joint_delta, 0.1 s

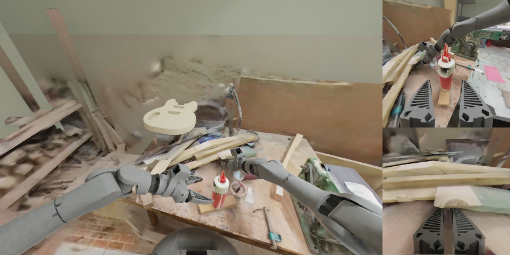R joints -45 -30 -38 -62 36 -22 7, 562 -200 19, 70 27 -66, 36 -93 0, 27. L joints 71 55 30 -129 -29 33 -28, 252 -36 180, 27 -78 -57, -94 -33 0, 99. Base. Camera -111 25 740, 84 0 -55, 0 -100 0

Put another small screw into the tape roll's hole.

R504505498513498507503501 L500500500500500500500501 B500500500
